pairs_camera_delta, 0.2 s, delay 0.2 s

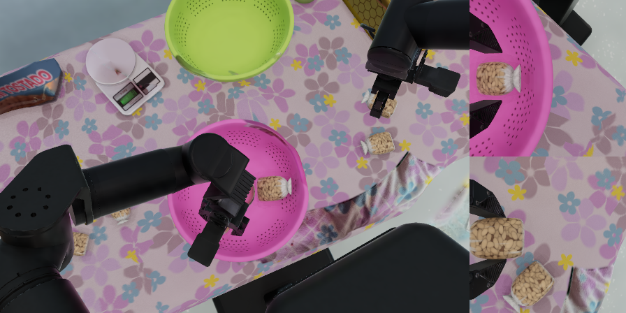R 392 -141 922, 24 29 93, -45 88 -15, 58. L -33 165 851, -11 39 91, -89 -45 9, 65. Camera 951, 0 -18 -98

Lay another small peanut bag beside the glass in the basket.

R: position x=+0 y=-6 z=-26 rotation rx=+0.1 ry=+0.5 rz=+3.6 grip=-14 | L: position x=-2 y=-7 z=-26 rotation rx=+0.3 ry=-0.6 rz=-4.5 grip=-1
